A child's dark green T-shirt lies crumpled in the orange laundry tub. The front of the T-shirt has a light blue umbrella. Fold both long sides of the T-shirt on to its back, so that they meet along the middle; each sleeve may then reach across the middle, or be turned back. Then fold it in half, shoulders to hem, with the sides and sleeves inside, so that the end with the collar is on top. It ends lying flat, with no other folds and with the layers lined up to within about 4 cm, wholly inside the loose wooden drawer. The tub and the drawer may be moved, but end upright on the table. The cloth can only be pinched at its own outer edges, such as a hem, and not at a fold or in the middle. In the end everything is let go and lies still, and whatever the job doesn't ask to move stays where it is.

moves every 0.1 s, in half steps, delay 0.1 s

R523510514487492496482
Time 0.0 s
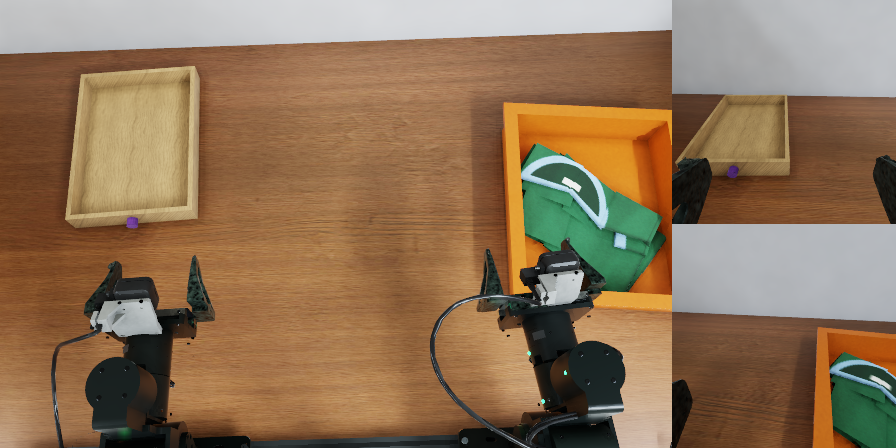C568 R558672314490509599600498510100 L435673310497508600600498503101

R544522527473484491482
R549526535463474486472
R528506537467456485481
R523492539474450483473
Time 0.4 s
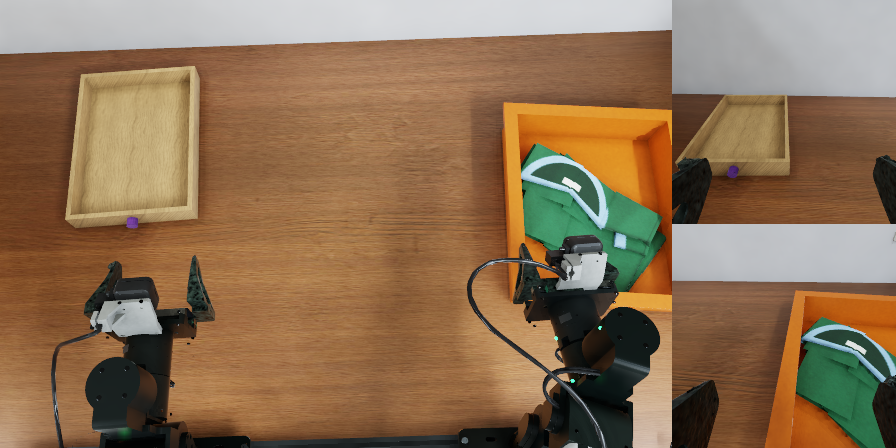C568 R569680318493531595600500507070 L435673310497508600600498503101

R529490541477450480481
R537492542478452478472
R546492545481454475481
R555490550484458472491
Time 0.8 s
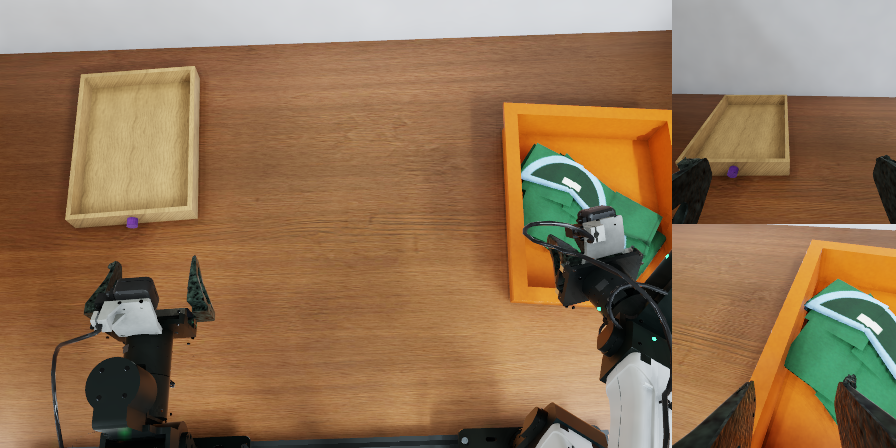C568 R576686324476555580597504526034 L435673310497508600600498503101

R563494552484460472500
R567500552480462470500
R573506552478464472500
R575510548480468470500
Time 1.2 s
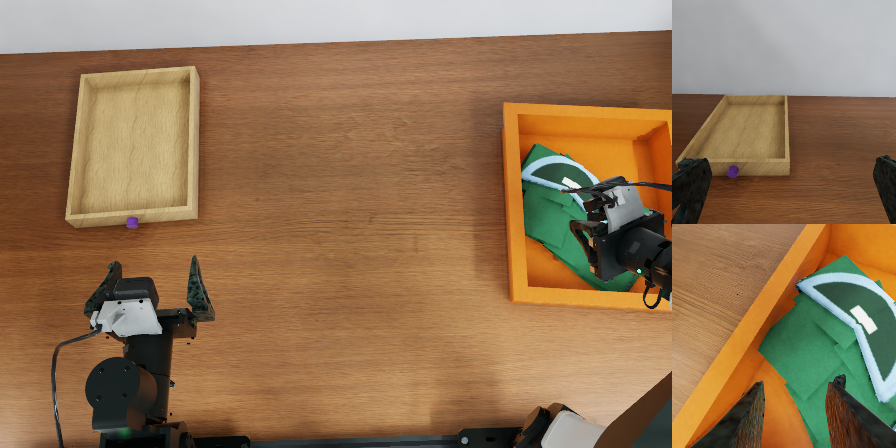C568 R585688330466571562590506543029 L435673310497508600600498503101

R572510543484472472500
R563510533485476476500
R545504523492484480500
R539502521495488484500
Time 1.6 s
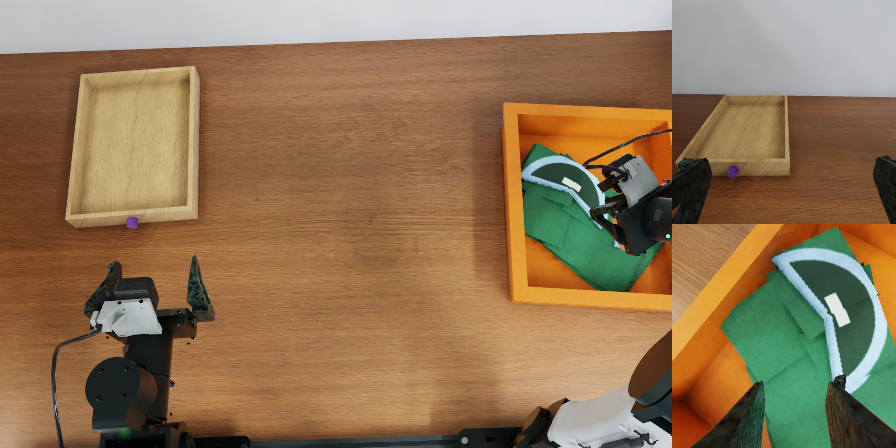C568 R593691336465581547584504554029 L435673310497508600600498503101

R532502517493490489500
R531504521492490491500
R528504518492490491500
R526502517494492492500
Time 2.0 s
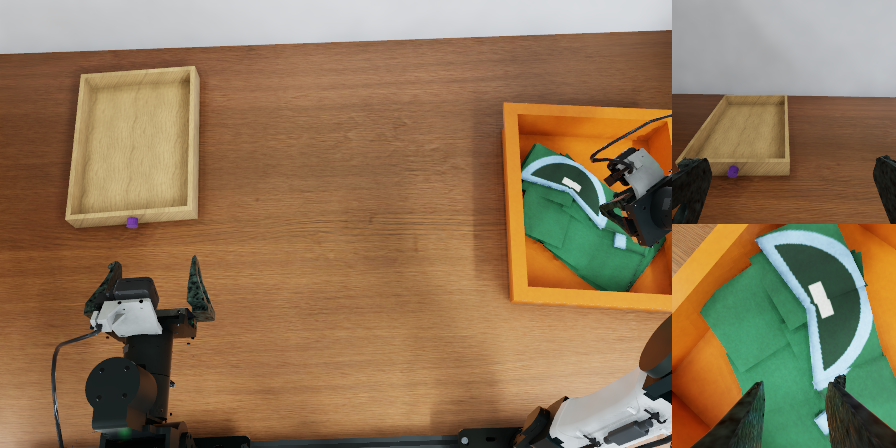C568 R597693338467585540581504558029 L435673310497508600600498503101

R524502516494492492500
R522502516494492492500
R522504516494492494500
R516502514497494495500
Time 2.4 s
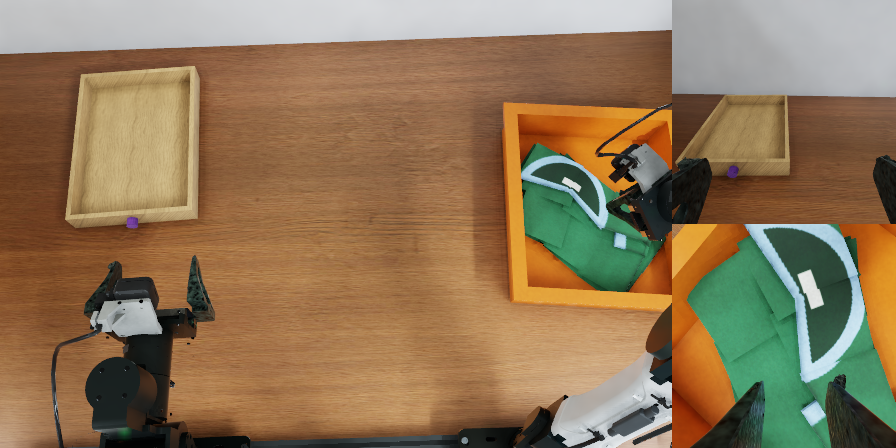C568 R600693339468588535580505560029 L435673310497508600600498503101

R511500512
R508498509
R506496508
R506496508
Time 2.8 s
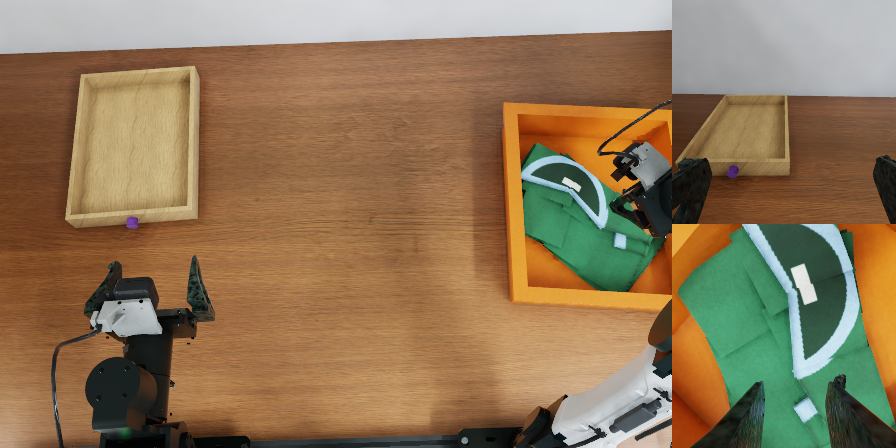C568 R602694340469589534579505561029 L435673310497508600600498503101

R504498508
R501500504
hold
hold
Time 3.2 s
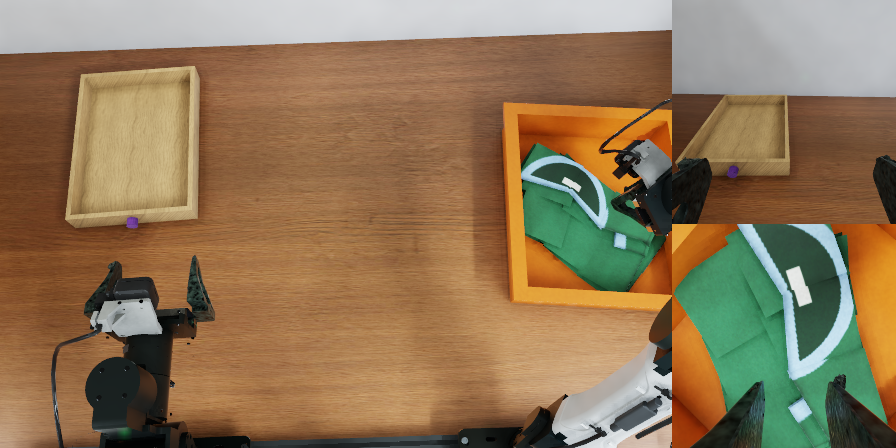C568 R602694340469589534579504562029 L435673310497508600600498503101

hold
R494526511498492499500
R492552518494486500500
R488568523492482499500
R487564519494486498500
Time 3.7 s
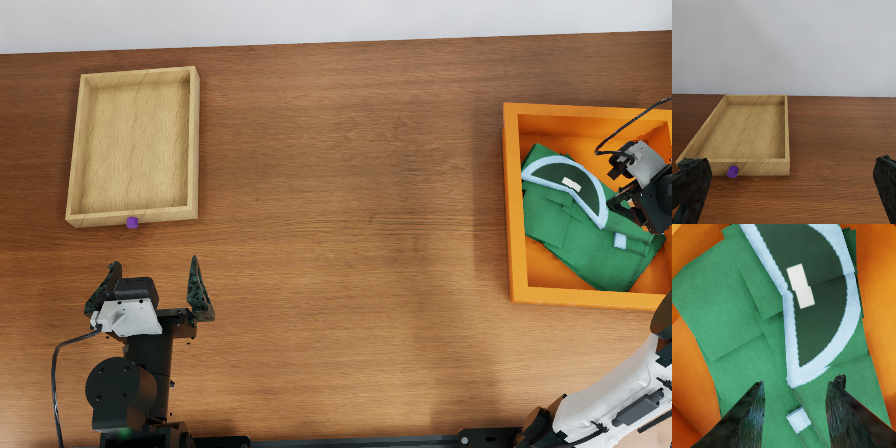C568 R602699342466589530576507565029 L435673310497508600600498503101

R493548515499492496500
R497528509
R491530501
R487534496
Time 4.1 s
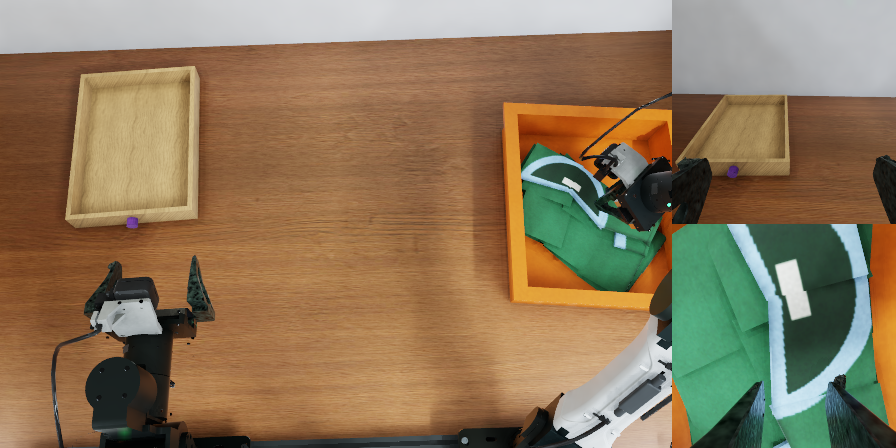C568 R601705346467590529573505568029 L435673310497508600600498503101

R484540492495498503500
R484534486492498504500
R485532487494500504500
R485530489495500503500
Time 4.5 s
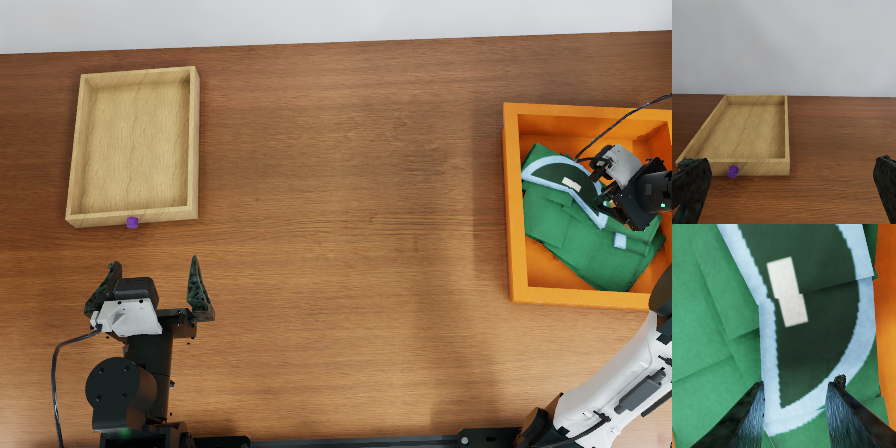C568 R601708346467590529573504569029 L435673310497508600600498503101

R485534489495500503500
R483536488494500504500
R484534486494500504500
R484526486494500504500
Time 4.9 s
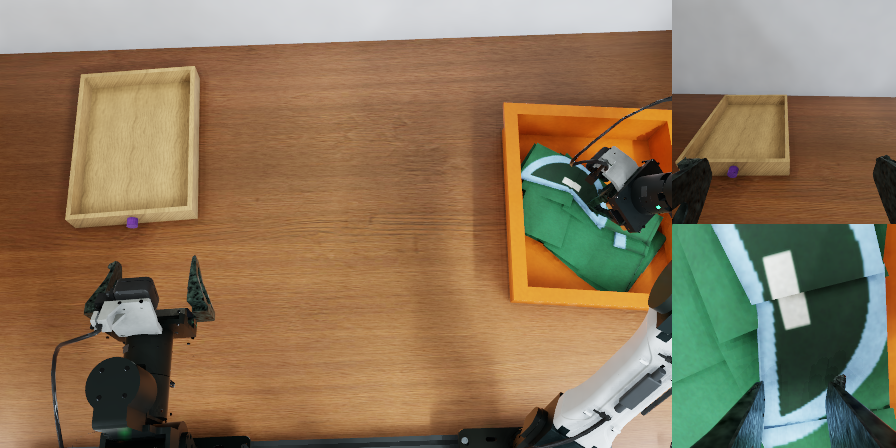C568 R601711347467590530572504569029 L435673310497508600600498503101

R485520487494500504500
R485518487495500503500
R485516487495500503500
R485516487495500503500
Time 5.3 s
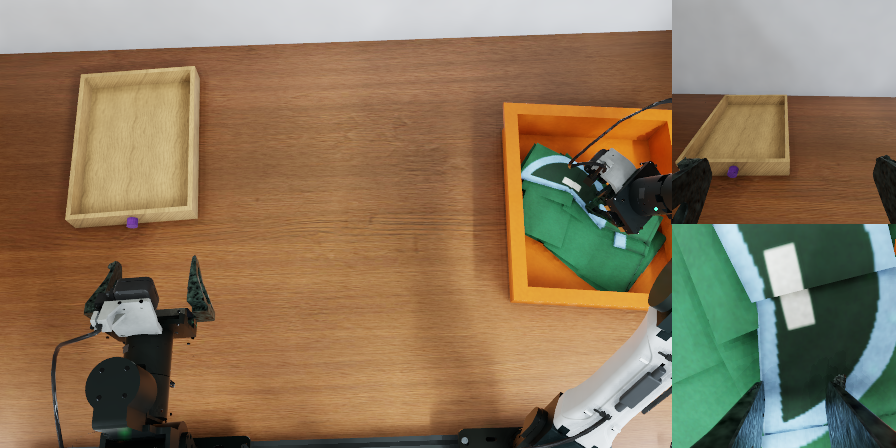C568 R601712347467590529572504569029 L435673310497508600600498503101

R487516487495502503500
R490512491
R494506494
R497502497
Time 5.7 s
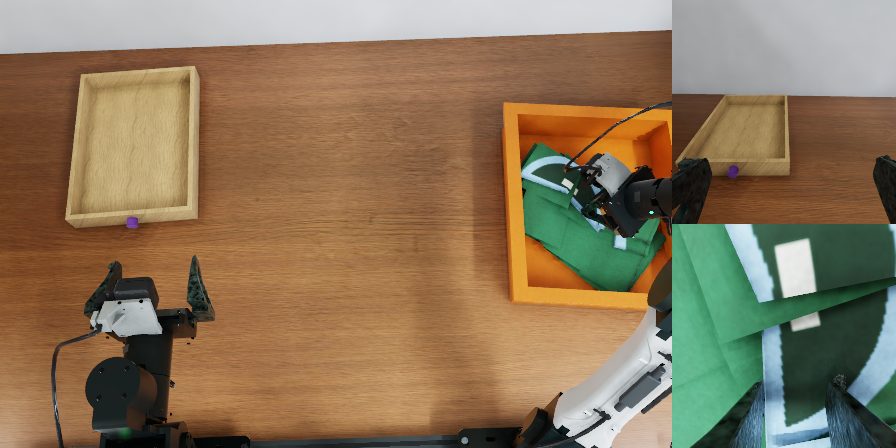C568 R599713346466590528572506569029 L435673310497508600600498503101

hold
hold
hold
hold
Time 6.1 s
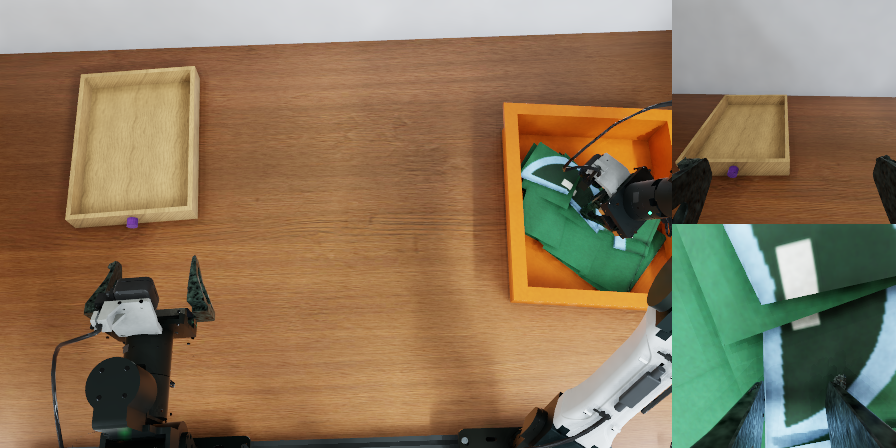C568 R599714345466590528573506568029 L435673310497508600600498503101

R501500498500500500471
R501500498500498500471
R501500498500498500489
R500498500500498500490
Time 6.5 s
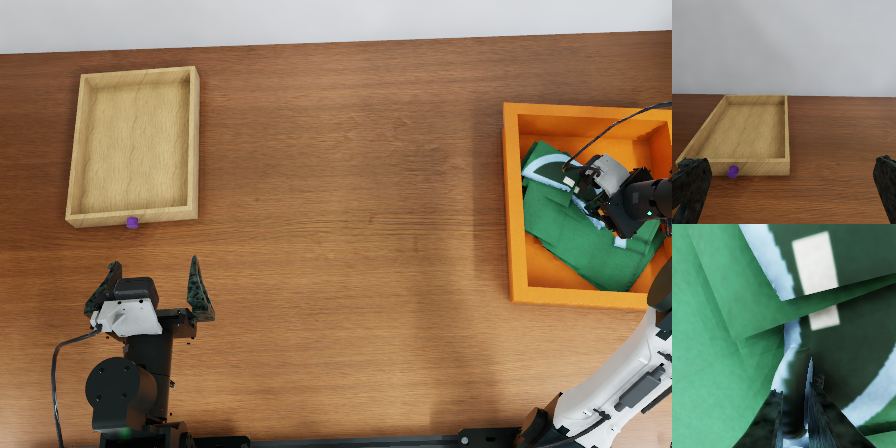C568 R599714345466590527573507568011 L435673310497508600600498503101

R500498500500498500490
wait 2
R501498503
R503498503
R503498503
R503498503
R503498503
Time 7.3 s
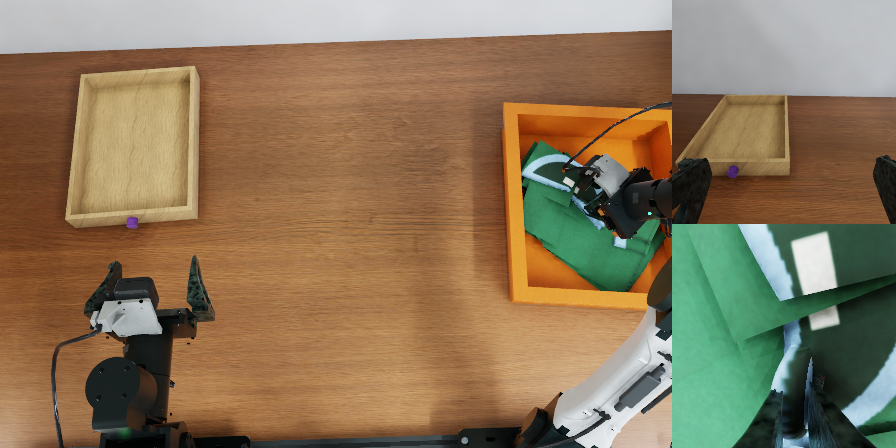C568 R599714345466590527572506569011 L435673310497508600600498503101

R503498505
R503498505
R503498505
hold
hold
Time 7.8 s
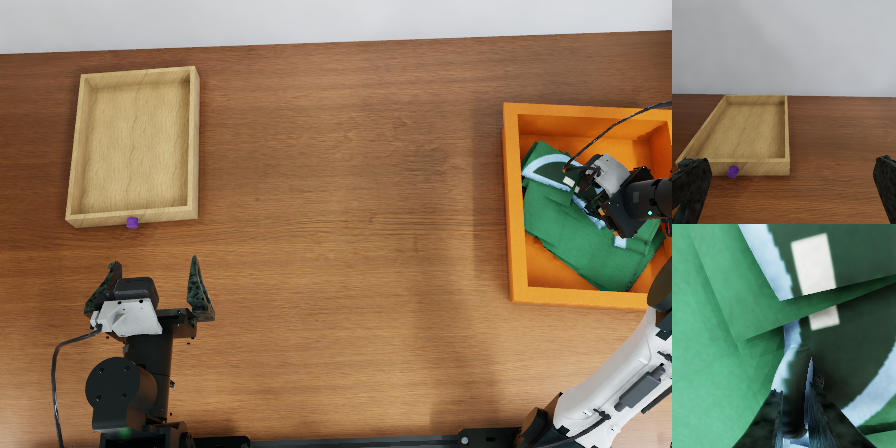C568 R599714345466590527572506569011 L435673310497508600600498503101

hold
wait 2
R511474504495498490490
R521446507489494482490
R535428520490488472490
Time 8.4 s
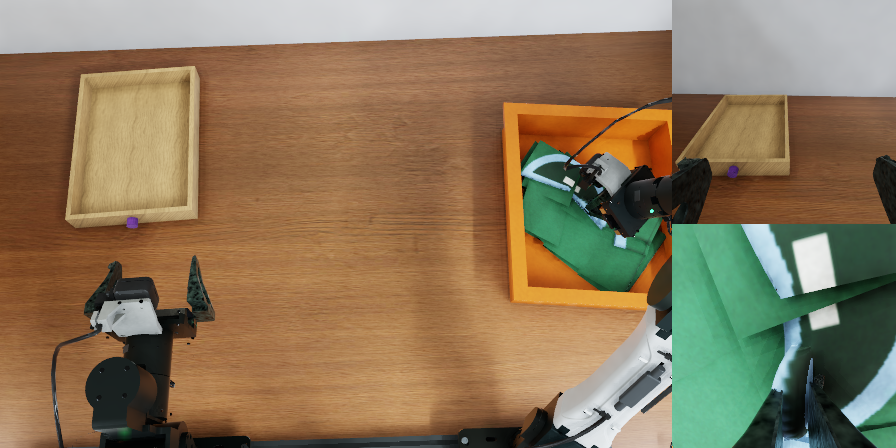C568 R599712345467591524572508569011 L435673310497508600600498503101

R544426527492486466490
R551440536496478467490
R555458544496470469490
R553482549499466477490
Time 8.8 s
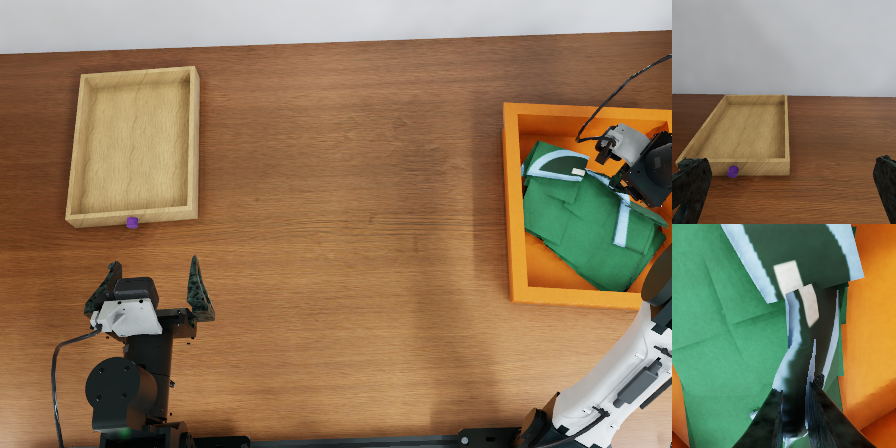C568 R605699350478596518567501575011 L435673310497508600600498503101

R547496549504466482490
R536502544506468487490
R526504536507472492490
R520504530506476496490
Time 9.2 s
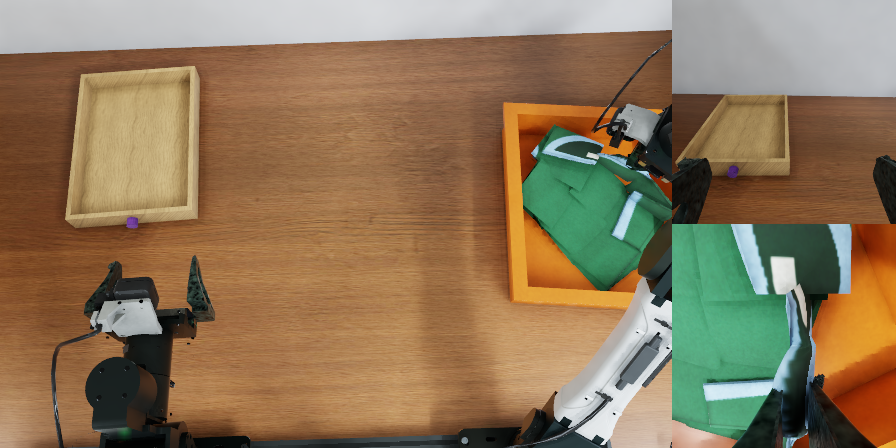C568 R612698358484597516554496584011 L435673310497508600600498503101

R513506523507482498490
R513506519506486500490
R510504516506488502490
R509502518506488502490
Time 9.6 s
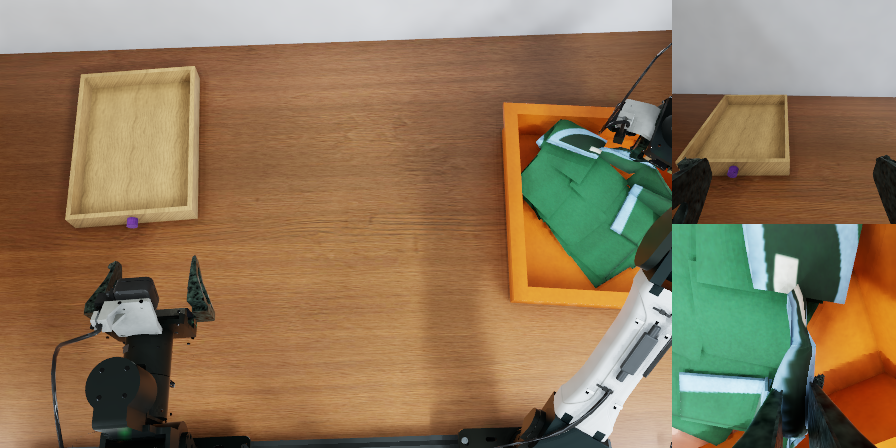C568 R614699362484597516546493589011 L435673310497508600600498503101

R507504517506490502490
R507504517506490502490
R505504510505492504490
R504502506503496503490
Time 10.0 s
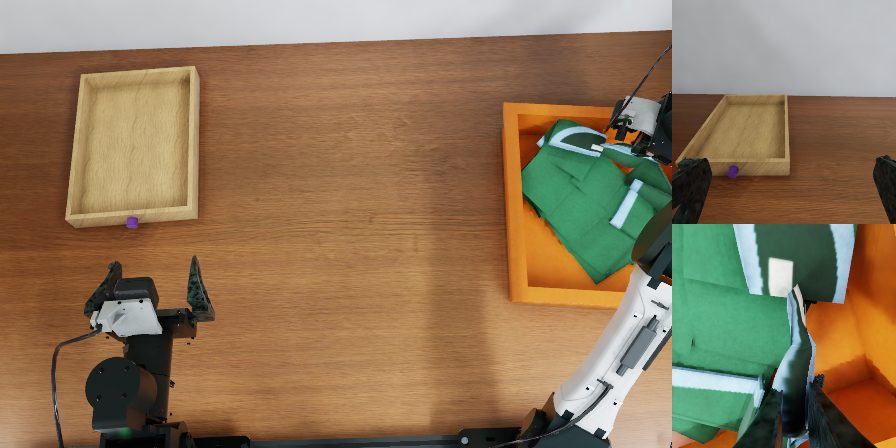C568 R615700365483597517541492591011 L435673310497508600600498503101

hold
hold
hold
hold
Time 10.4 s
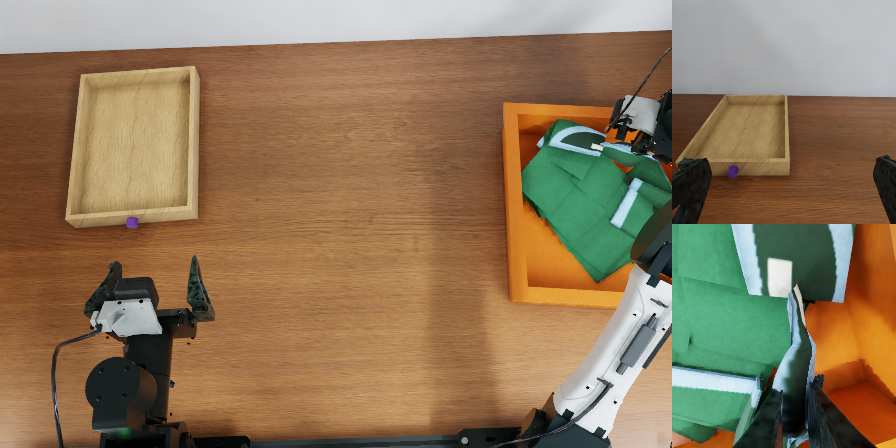C568 R615700365483597517540491591011 L435673310497508600600498503101

hold
hold
hold
hold
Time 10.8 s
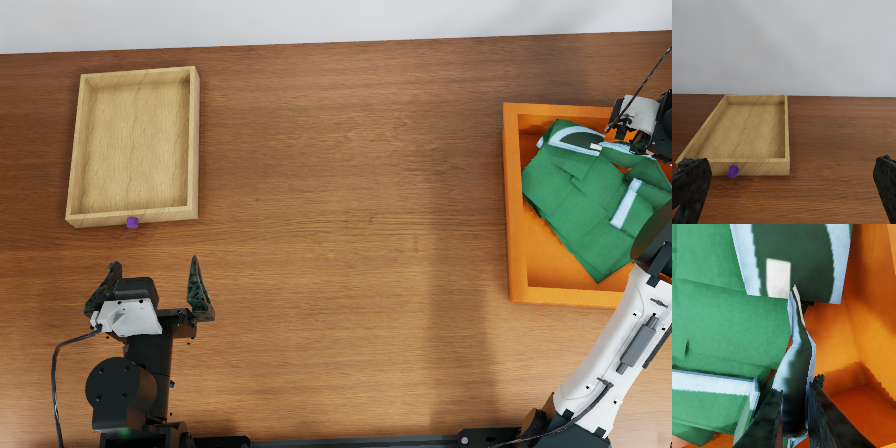C568 R615700365482597517539491591011 L435673310497508600600498503101

hold
hold
hold
hold
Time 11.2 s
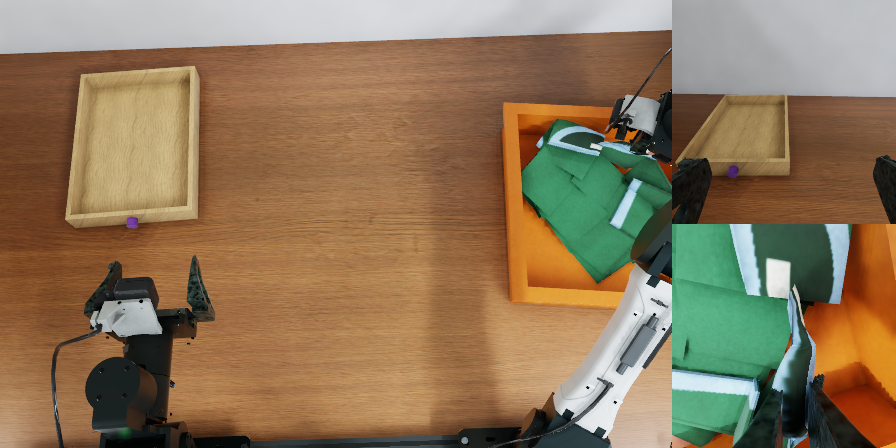C568 R615700365482597518540491591011 L435673310497508600600498503101

hold
hold
hold
hold
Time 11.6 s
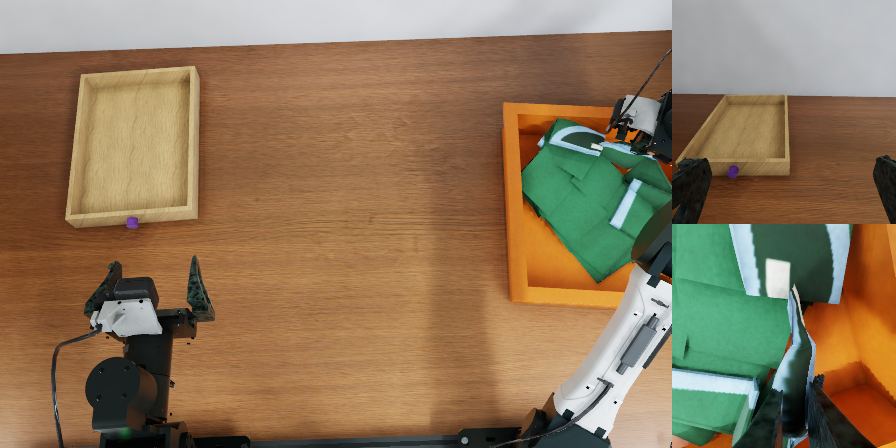C568 R615700365482597518540491591011 L435673310497508600600498503101

hold
hold
hold
hold
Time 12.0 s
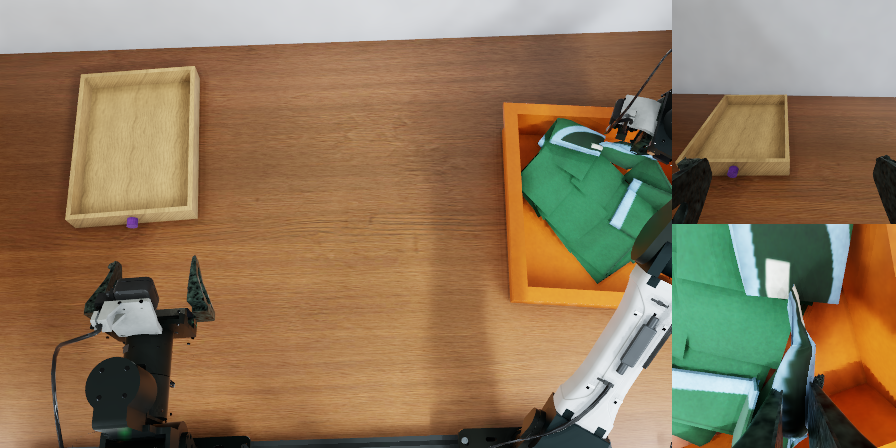C568 R615700365482597518540491591011 L435673310497508600600498503101

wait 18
R489490488496516505490
R480480477492530510490
R468470464489544515490
R465446465492552512490
R466428468496556511490
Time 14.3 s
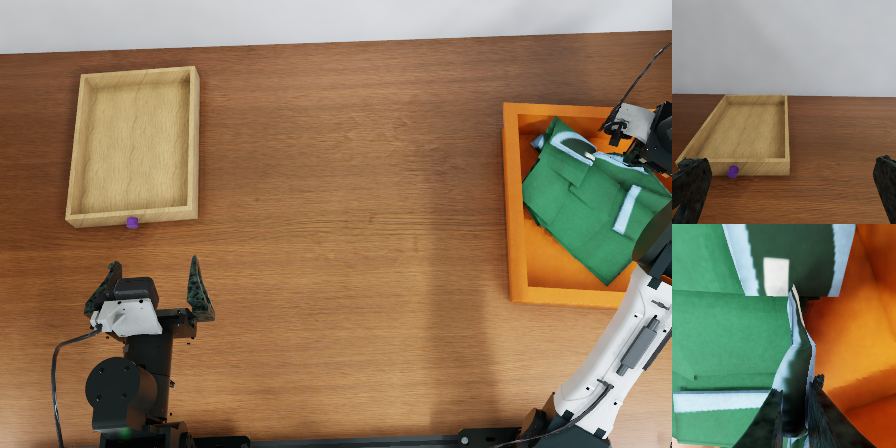C568 R612703361478597512551501586011 L435673310497508600600498503101

R464424469496558511490
R459430470496560513490
R459436470493560515490
R457436471493560515490
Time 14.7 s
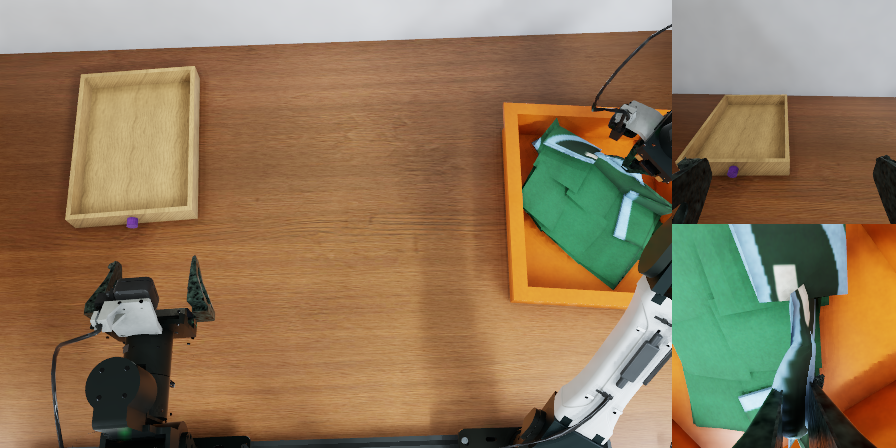C568 R609696355477596512572509569011 L435673310497508600600498503101

R457436471493558515490
R455434470494558517490
R455434470494558519490
R453434470494556523490
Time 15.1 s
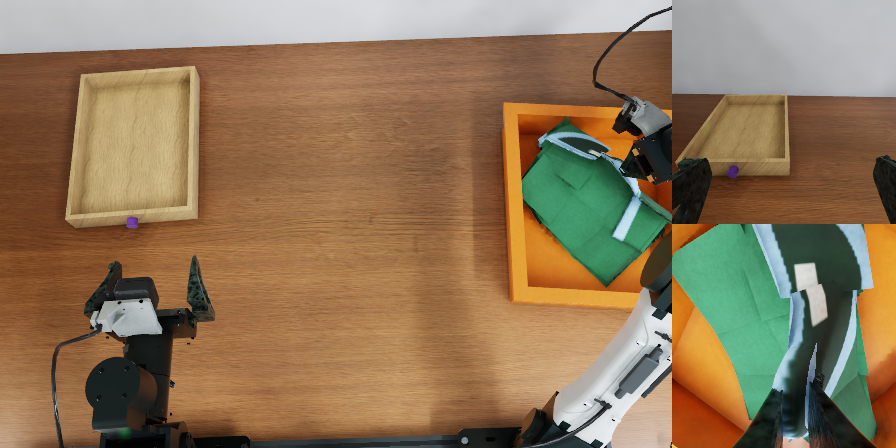C568 R605691351474596513587517546011 L435673310497508600600498503101

R453436472496554526490
R451436471496554530490
R453436472498554531490
R454434472498554531490
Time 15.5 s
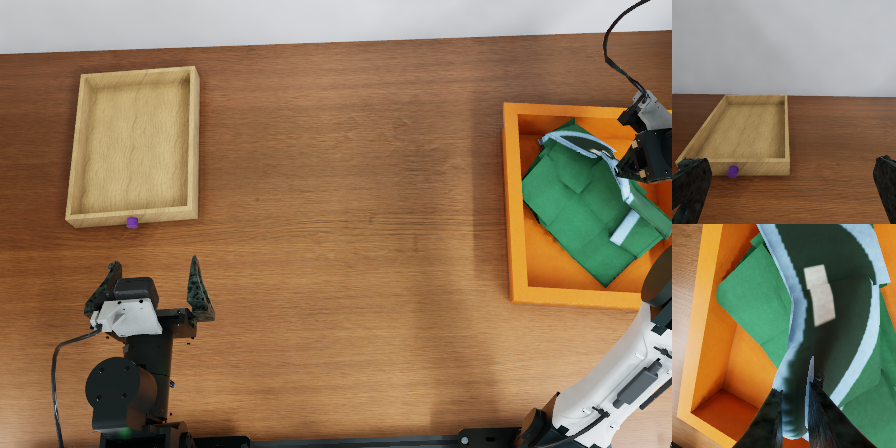C568 R600685348467593516593529522011 L435673310497508600600498503101

R454432474498554531490
R454432474498554533490
R452434474498554533490
R452432474498554533490
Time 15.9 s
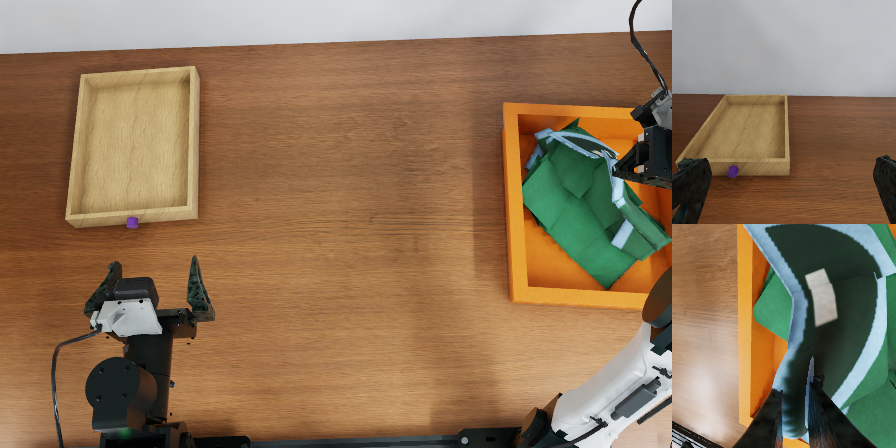C568 R595678344459589523591542498011 L435673310497508600600498503101

R452430474497552535490
R453422476499552535490
R453418478499552535490
R450408479501548540490
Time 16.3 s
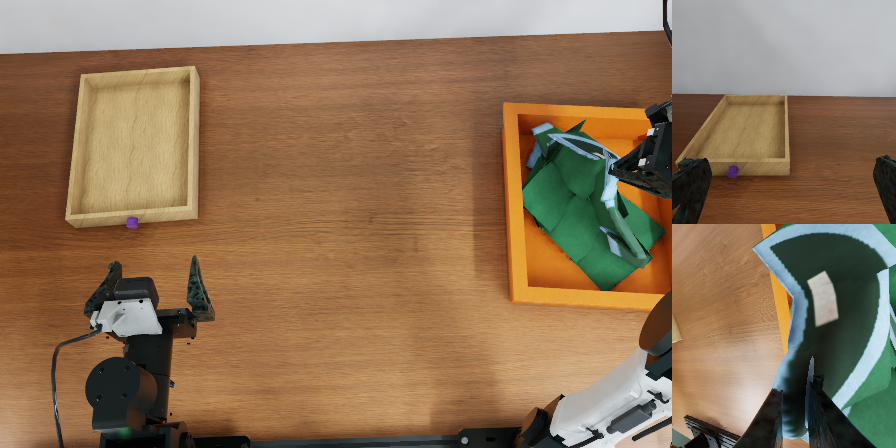C568 R590670341453583531580554475011 L435673310497508600600498503101

R447402480505544544490
R446394480508542547490
R444388479509540549490
R440380478511540550490
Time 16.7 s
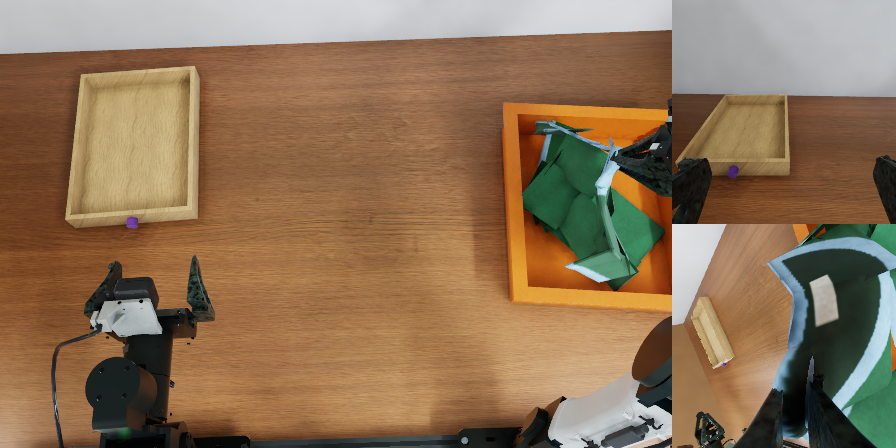C568 R585658339448574543562567460011 L435673310497508600600498503101

R436376477510538552490
R432372477508534551490
R427370478508530551490
R418366479505520548490
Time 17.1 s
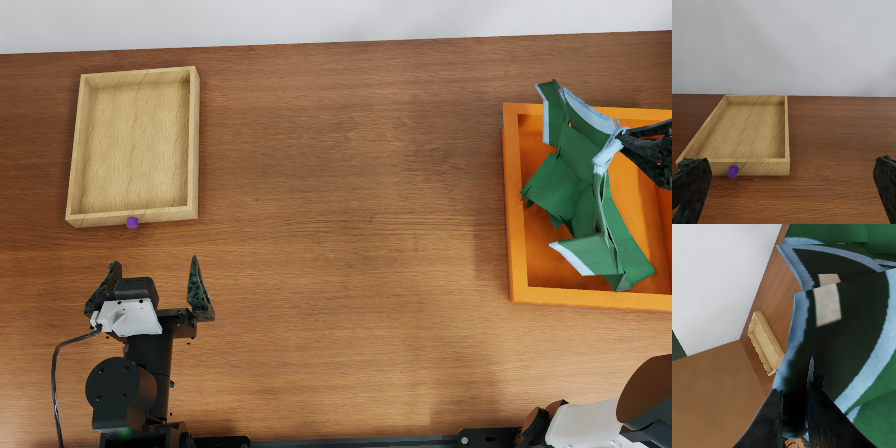C568 R579641337444560557538580454011 L435673310497508600600498503101

R408360478505512544490
R396354476508504540490
R392354470506502540490
R382364467505500535490
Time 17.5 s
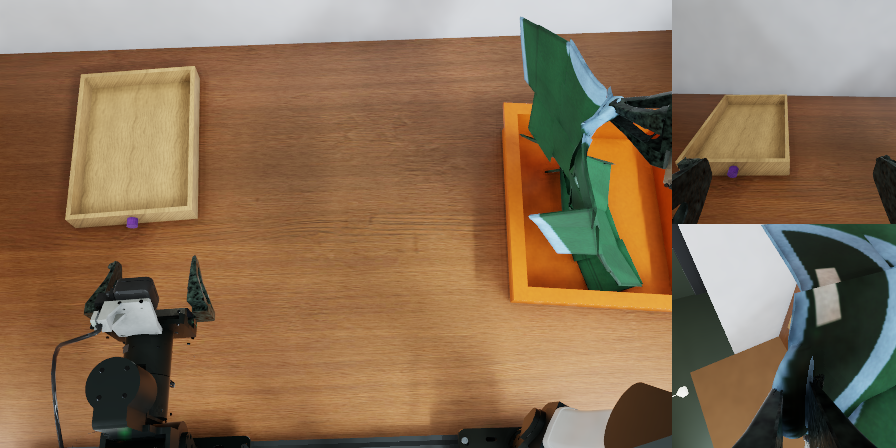C568 R568624336438548562520586453011 L435673310497508600600498503101

R377376465503498530490
R382406463496494524490
R396428465494496517490
R413446471494498511490
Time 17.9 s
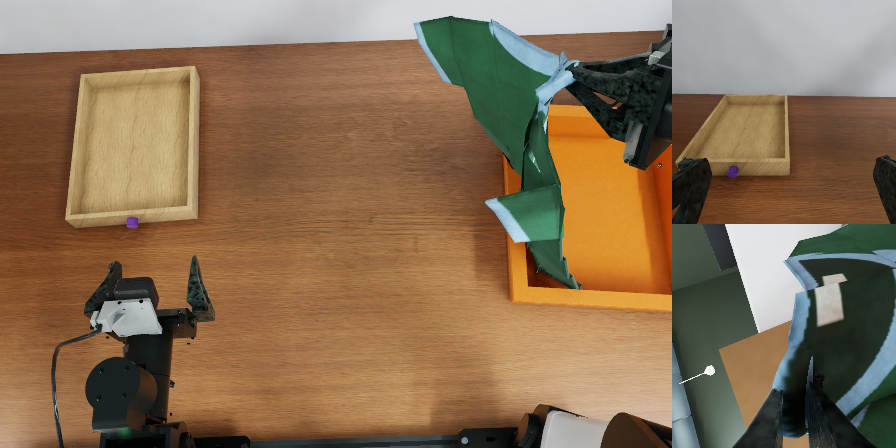C568 R550608334430539560511589455011 L435673310497508600600498503101

R439460475496500507490
R449462475
R453464478501500503490
R453464476
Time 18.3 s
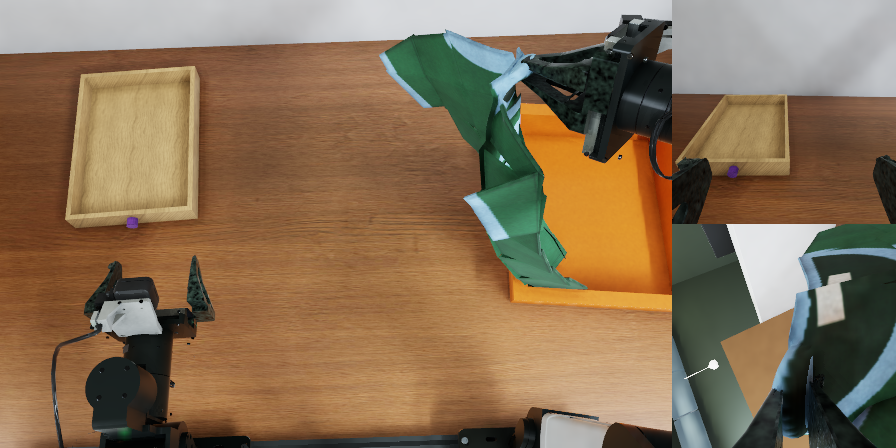C568 R539604333427539556509587451011 L435673310497508600600498503101

R461466479504500501490
R470474484
R475476485504500501490
R477476488
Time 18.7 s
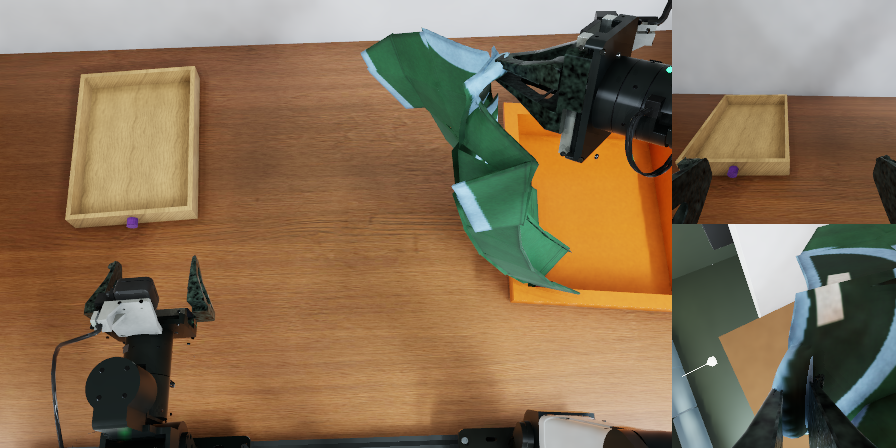C568 R533601332426540555510586451011 L435673310497508600600498503101

R477478488
R478480489
R478480489504500501490
R484480491
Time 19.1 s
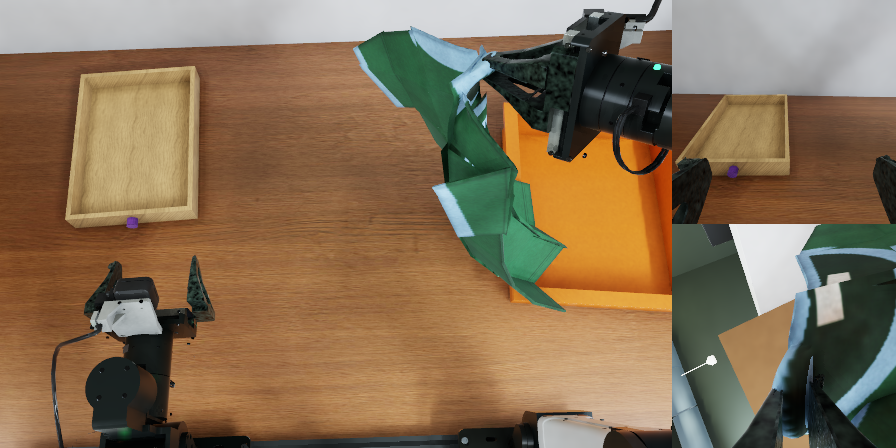C568 R530600331426540554510586451011 L435673310497508600600498503101

R489482490
R492484491
R493484489
R493484489506500502490
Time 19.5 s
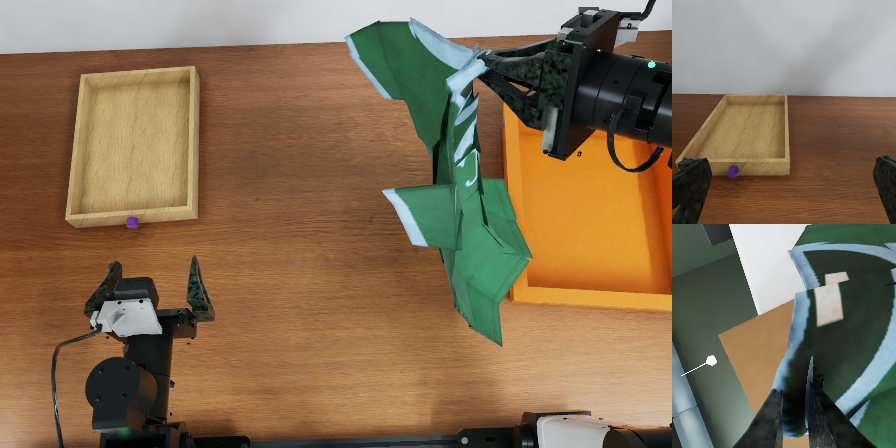C568 R529600331426540554510586450011 L435673310497508600600498503101

R495484490506500502490
R496486488
R497490489
R499490489
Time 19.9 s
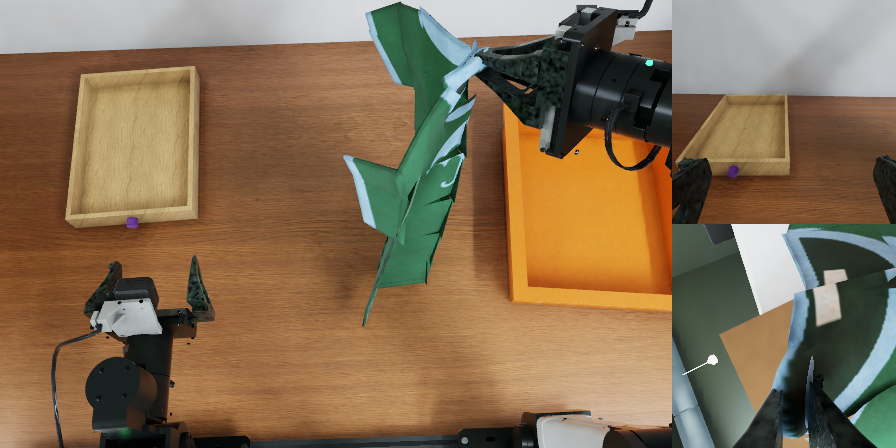C568 R528599331426539554510587451011 L435673310497508600600498503101

R501492490
R501496492
hold
hold
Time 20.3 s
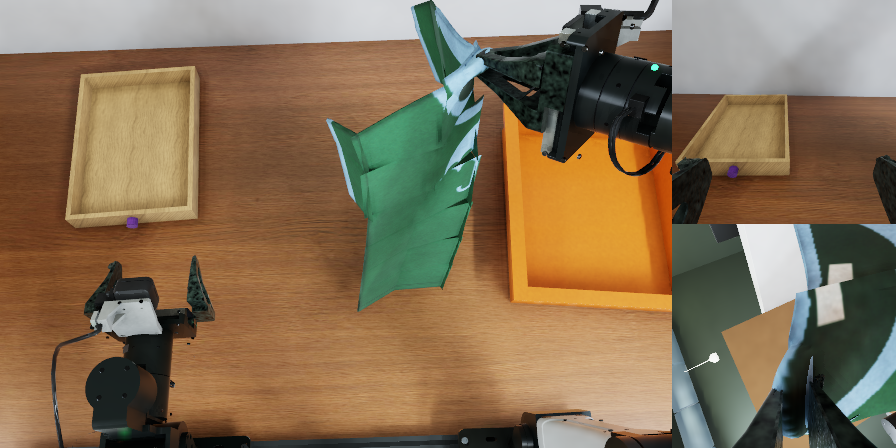C568 R528598330425538555509588453011 L435673310497508600600498503101

R499506502
R499506504
R499506502
R499506502
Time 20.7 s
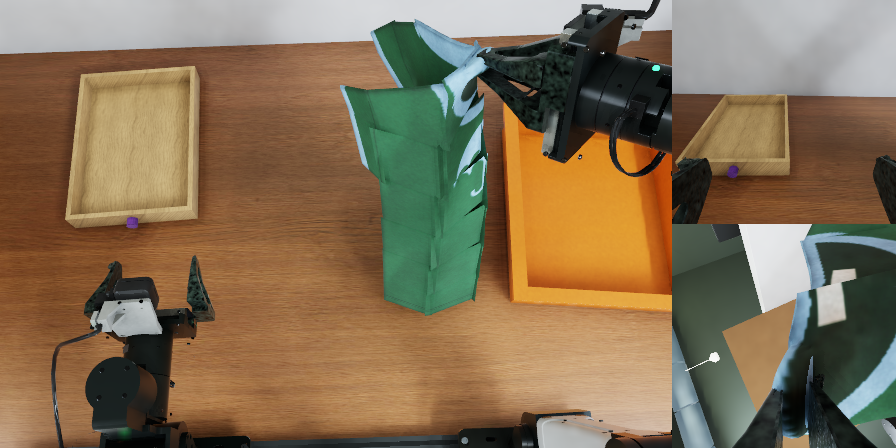C568 R528597330425537555509588453011 L435673310497508600600498503101

R499506502
R499506502
R499504502
hold
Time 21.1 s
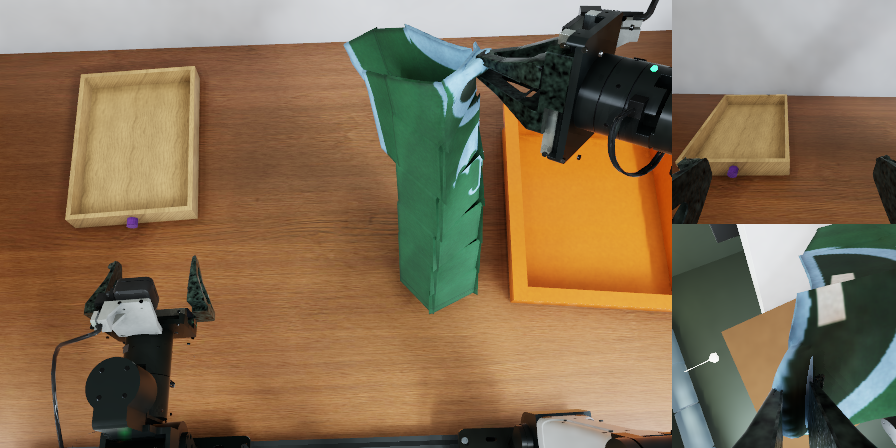C568 R528598330425538555509587452011 L435673310497508600600498503101

hold
hold
hold
hold
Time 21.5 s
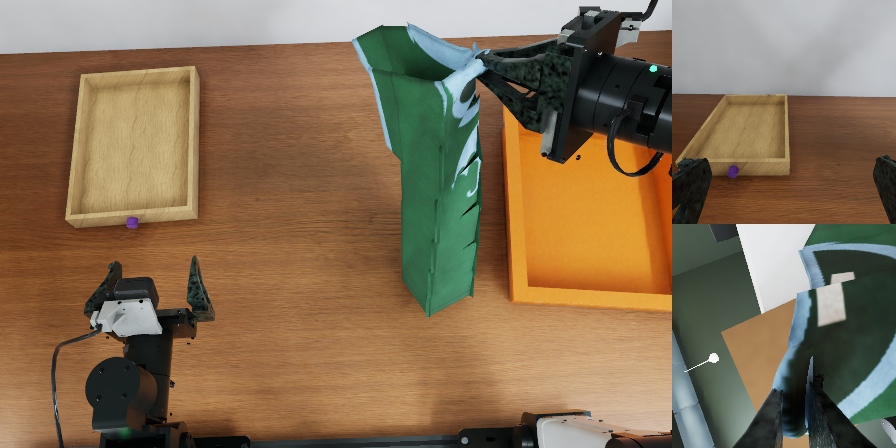C568 R528598330425538555510587452011 L435673310497508600600498503101

hold
hold
hold
hold
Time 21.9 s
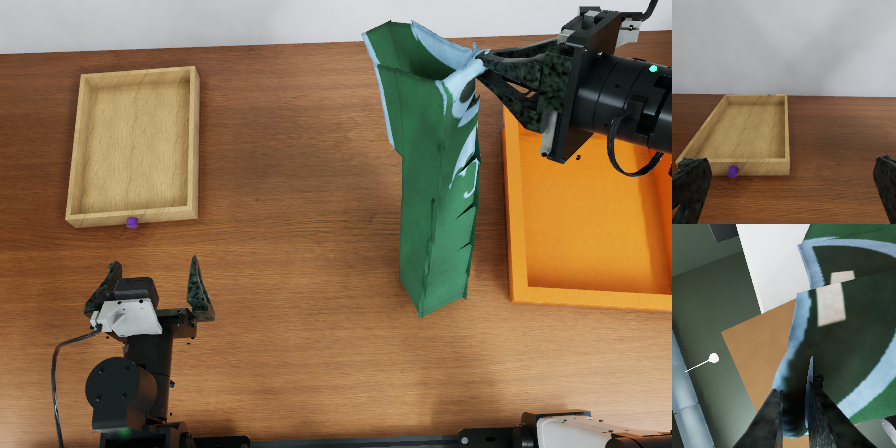C568 R528598330425538555510587452011 L435673310497508600600498503101

hold
hold
hold
hold
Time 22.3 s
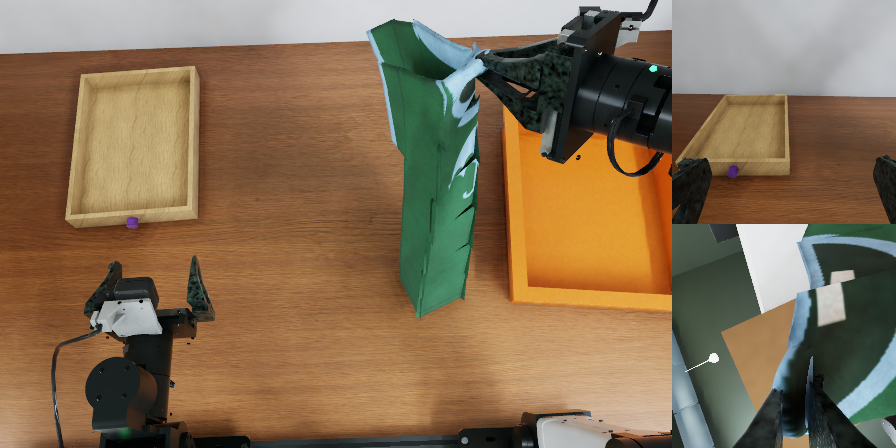C568 R528598330425538555510587452011 L435673310497508600600498503101

hold
hold
hold
hold
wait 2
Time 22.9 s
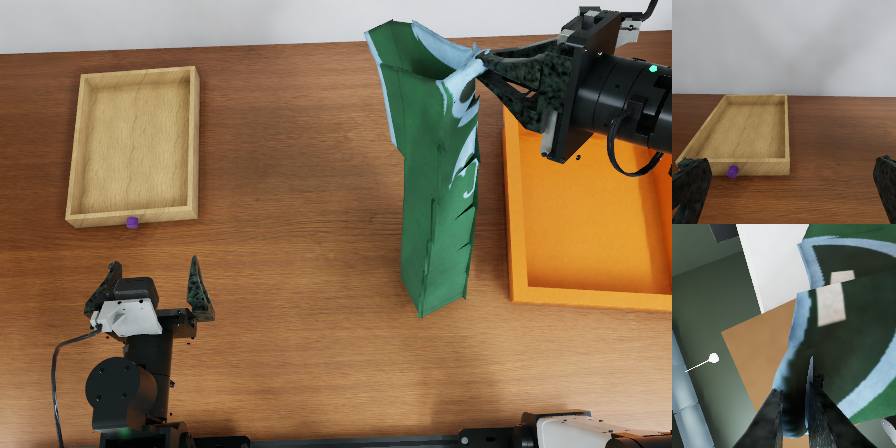C568 R528598330425538555510587452011 L435673310497508600600498503101

hold
hold
hold
hold
